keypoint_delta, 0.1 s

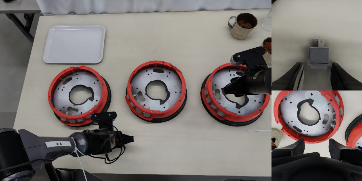R 279 661 288, 0 93 36, -97 9 -23, 50. L -141 832 161, -3 98 21, 100 3 4, 35. Camera 853, -6 92 39, 100 7 0

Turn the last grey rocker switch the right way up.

R500500500504500501495500499 L502499501496500500505501501
